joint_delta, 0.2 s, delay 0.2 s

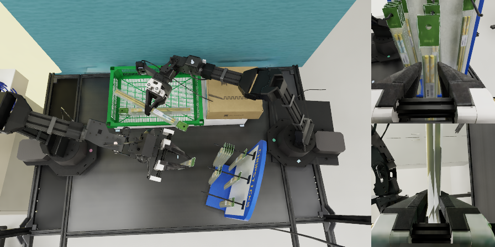R joints -22 40 -26 83 85 -12, 74 118 232, -85 51 -13, 11 -7 -99, 9. L joints -13 -9 35 12 -14 -8, -115 -7 290, -27 -94 -21, -96 28 -5, 21. Camera -251 1 1032, 33 -1 -95, -4 -100 0

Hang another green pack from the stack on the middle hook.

R500500500500500500496 L514570512512307479479
